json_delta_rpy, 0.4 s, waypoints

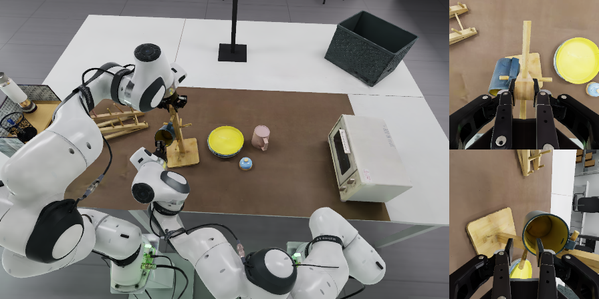R 367 273 179, 82 9 -57, 57 -2 82, 37. L 468 224 325, 30 2 -95, 7 -100 0, 26. Camera -183 -1 1040, 55 1 -84, 4 -100 2

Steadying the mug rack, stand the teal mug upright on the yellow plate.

{"right": {"position": {"x": 36.9, "y": 4.4, "z": -26.4}, "rotation": {"roll": 0.2, "pitch": 0.2, "yaw": 0.4}}, "left": {"position": {"x": -0.1, "y": 0.1, "z": 0.0}, "rotation": {"roll": 0.0, "pitch": 0.1, "yaw": 0.0}, "grip": 0.00}}
